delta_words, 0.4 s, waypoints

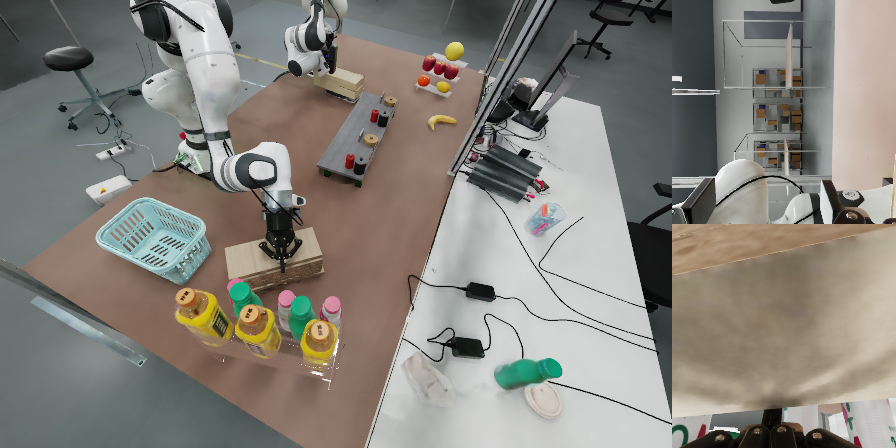R -104 733 367, 10 67 -74, 99 0 13, 0. L 32 579 1528, 48 5 88, -2 100 -5, 74. Camera 874, 6 81 59, 100 -7 0

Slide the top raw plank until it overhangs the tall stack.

R left 9 down 1 away 23 tipaway 0 L right 56 up 58 away 30 ccw 11
